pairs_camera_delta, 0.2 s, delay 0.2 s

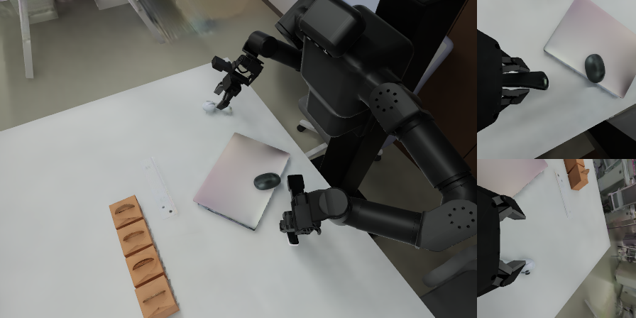R -88 -241 1362, -63 57 53, -15 -76 64, 87. L 173 225 1071, -3 40 92, 100 -6 5, 39. Camera 1100, 0 -59 -81

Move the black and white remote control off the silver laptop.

R: position x=+27 y=-10 z=+41 rotation rx=+1.9 ry=+12.1 rz=+7.1 grip=-7 | L: position x=+72 y=+76 z=-14 rotation rx=-0.2 ry=-8.3 rz=-12.5 grip=-39
